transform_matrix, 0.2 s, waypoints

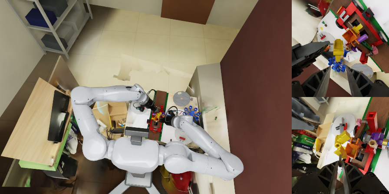R 299 -128 200, 32 57 -75, 27 -82 -51, 5. L 352 -95 255, -4 -60 -80, 73 53 -43, 27. Camera -155 -47 1355, 48 3 -88, 10 -99 2
right matrix: 0.907 0.273 0.320 0.299 0.043 -0.818 0.574 -0.128 0.418 -0.507 -0.754 0.200; gripper: 0.005
left matrix: -0.684 0.729 -0.038 0.352 0.598 0.529 -0.602 -0.095 -0.419 -0.434 -0.797 0.255; gripper: 0.027

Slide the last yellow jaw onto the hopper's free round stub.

right matrix: 0.907 0.273 0.320 0.299 0.045 -0.819 0.573 -0.128 0.418 -0.505 -0.755 0.200; gripper: 0.000
left matrix: -0.679 0.733 -0.040 0.353 0.605 0.528 -0.596 -0.097 -0.416 -0.429 -0.802 0.253
